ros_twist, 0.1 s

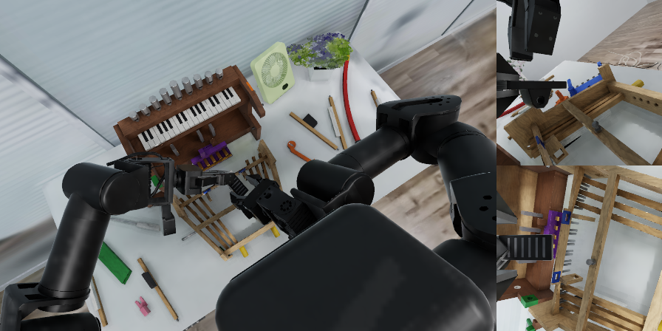R 296 -39 204, 64 18 -74, -27 96 0, 47. L 345 -20 193, -32 -83 -46, 63 17 -75, 9. Camera 163 28 848, 26 -16 -95, -52 -85 0

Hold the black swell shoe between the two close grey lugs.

right_twist: {linear: {x: 0.030, y: 0.009, z: -0.021}, angular: {x: 0.00, y: 0.00, z: 0.00}}
right_gripper: {position: 0.049}
left_twist: {linear: {x: 0.000, y: 0.000, z: 0.000}, angular: {x: 0.00, y: 0.00, z: 0.00}}
left_gripper: {position: 0.000}
